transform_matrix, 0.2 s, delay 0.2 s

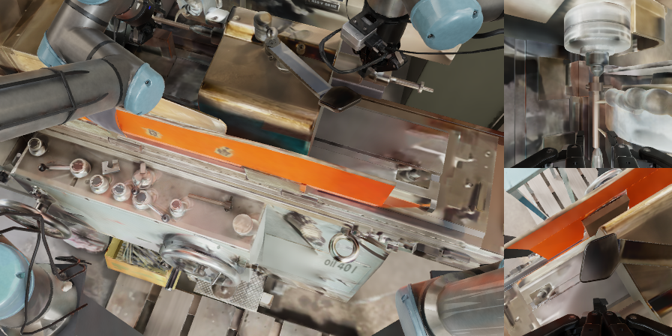R 392 -193 566, 0 0 -100, 75 66 -1, 0. L 569 225 500, 52 -15 -84, 80 -25 54, 26. Camera -177 20 1315, 43 0 -90, 1 -100 1
right matrix: -0.664 0.748 -0.005 0.392 0.748 0.664 -0.004 -0.193 0.000 -0.006 -1.000 0.566; gripper: 0.000
left matrix: 0.293 0.801 0.522 0.569 0.956 -0.254 -0.147 0.225 0.015 0.542 -0.840 0.500; gripper: 0.026

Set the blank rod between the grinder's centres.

done
